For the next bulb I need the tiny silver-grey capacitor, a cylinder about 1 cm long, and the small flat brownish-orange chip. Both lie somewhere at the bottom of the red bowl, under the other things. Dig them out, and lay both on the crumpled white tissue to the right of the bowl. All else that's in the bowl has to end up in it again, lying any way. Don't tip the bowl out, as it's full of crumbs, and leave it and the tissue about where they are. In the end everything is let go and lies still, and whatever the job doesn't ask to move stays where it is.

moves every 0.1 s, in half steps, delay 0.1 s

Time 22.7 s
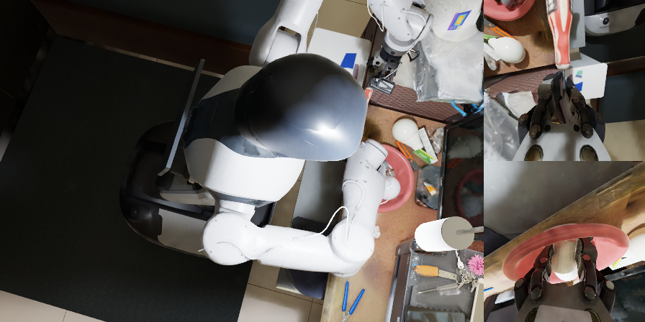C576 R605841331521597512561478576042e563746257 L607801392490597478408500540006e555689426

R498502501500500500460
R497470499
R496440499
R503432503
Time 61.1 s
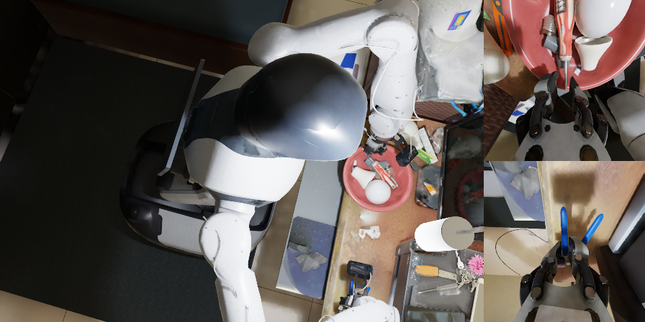C576 R587827226503599511598499482012e515741195 L608824343508598484430494429019e579690378

R519482628507476496490 L472412572500512494540e431428582
R520492630507478496490 L469430587501516491540e427442590
R516498633506478498490 L464448585500512494528
R515502634506478498490 L471454574500512494509
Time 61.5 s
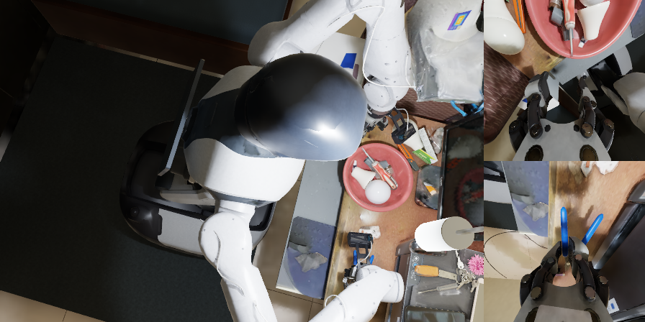C576 R590825252504599516600497497012e525740200 L601809360510598485423498437058e567678390

R515502634506478498490 L479466555499508496500
R515500634508478498490 L489474537499504496500
R517500635508480498490e568526558 L497486516
R516500633508480498490e568532565 L501494502e492500513
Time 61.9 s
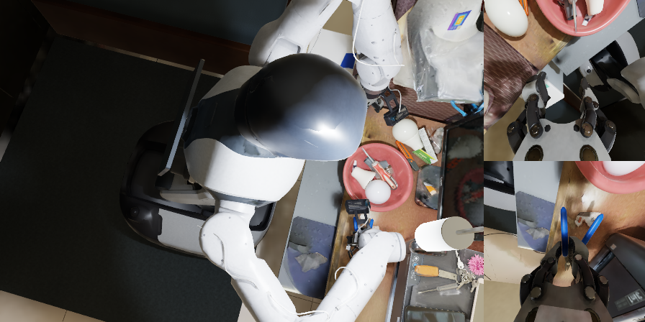C576 R594824274503598520599495509012e538742208 L598805368510598485420499440059e558674397

R513502636508480498490 L501498497e497502511
R515502636505480496490 L501498496
R516506631507478496490 L503496497
R513510630508476498490 L503496497
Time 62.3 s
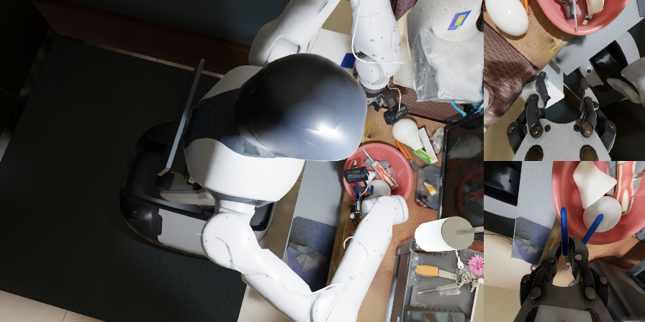C576 R597825300503597524597492522012e550747222 L598805369511598484420499440059e558674398

R509530596506482498490 L503498497
R504548568506488498490 L503498497
R499552530503494501490 L503498497
R495548510 L503498497
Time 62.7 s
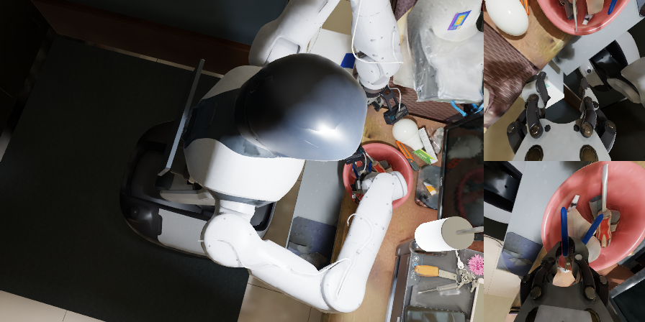C576 R599831317502596529594488533012e556752234 L598805369511598484420499440059e558674398

R496530501499500503514 L503498497
R492520496499500503510 L503498497
R495510497499500503506 L501498497
hold
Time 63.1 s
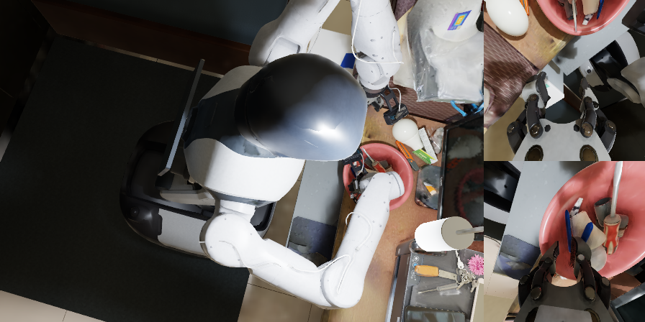C576 R599835318501596529594489534021e556755236 L598804368511598484420499440059e558674398

hold
hold
hold
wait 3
R499466490
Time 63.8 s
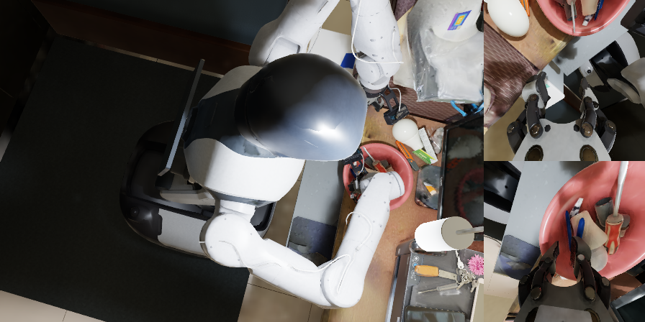C576 R599835318500596529594490533021e556754235 L598804368511598484420499440059e557674398

R500432479
R498406454499504498500
R491400430499508498500
R478426402496514499539
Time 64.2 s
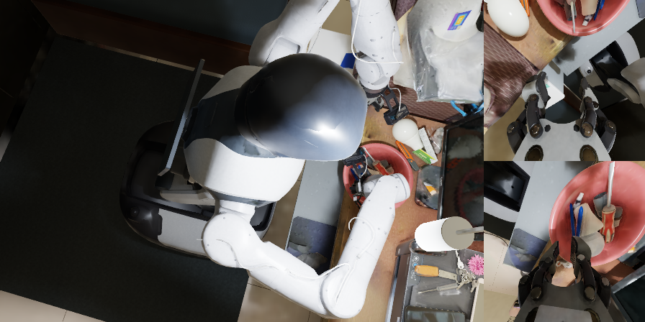C576 R596820310499596528595492531021e553746227 L598804368511598484420499440059e557674398

R468454384494520500539
R457472377493522504527
R457474375493522504508
R457474375493522504500
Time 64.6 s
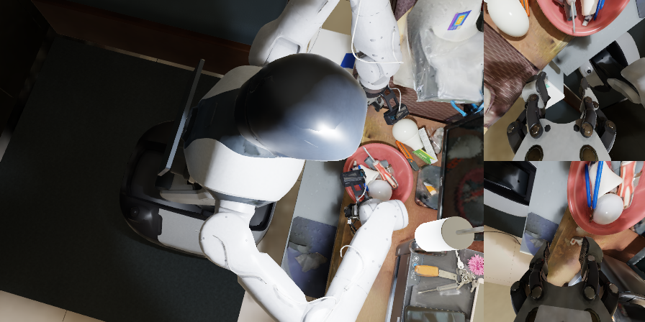C576 R588813287500597523598495518060e540739211 L598804368511598484420499440059e557674398

R455476376495524504500e402492428
R462478390495520504500e408496441
R466480406497518503500
R477482432498514501500
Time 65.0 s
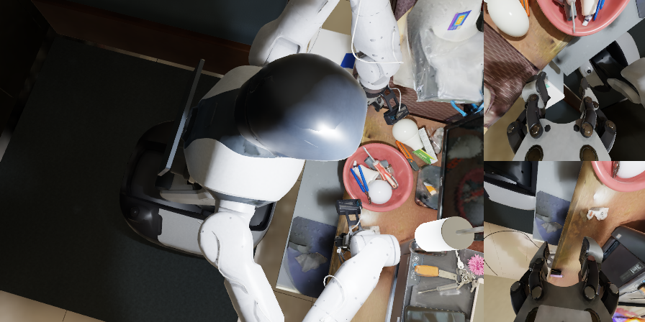C576 R580809265500598519600499505060e525737199 L598804368511598484420499440059e557674398

R482488449498510501500
R490494476
R498498492
hold
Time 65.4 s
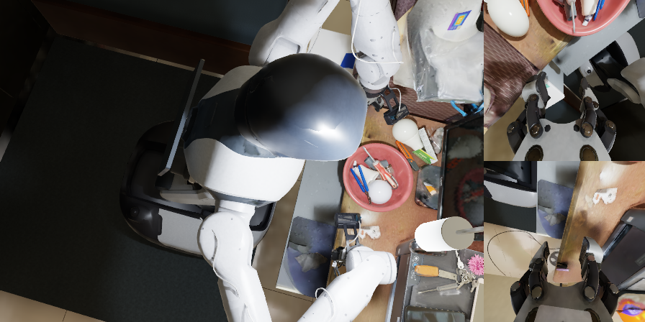C576 R578807258500598518600500501060e518736196 L598804368511598484420499440059e557674398

hold
hold
hold
hold
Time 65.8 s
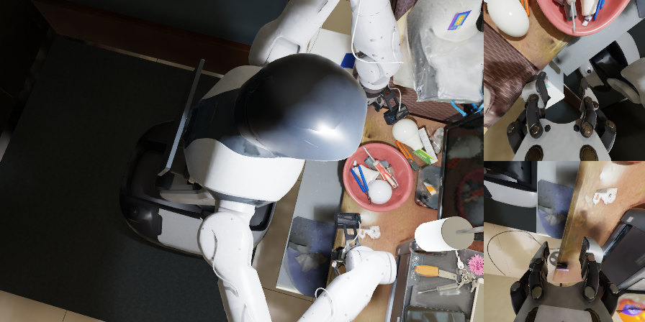C576 R578807258500598518600500501060e518736196 L598804368511598484420499440059e557674398

hold
hold
hold
hold
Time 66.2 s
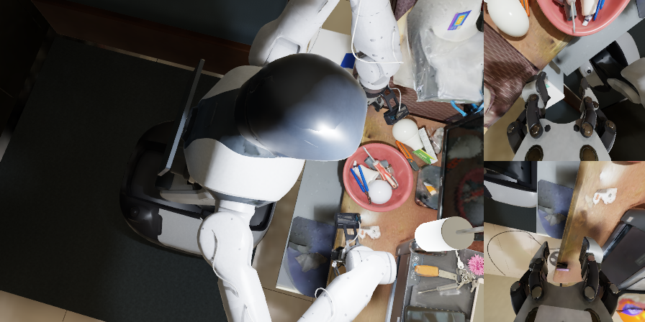C576 R578807258500598518600500501060e517736196 L598804368511598484420499440059e557674398

hold
hold
hold
hold
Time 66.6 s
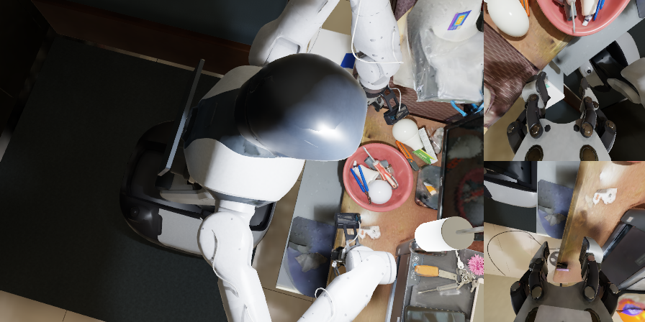C576 R578807258500598518600500501060e517736196 L598804368511598484420499440059e557674398

done
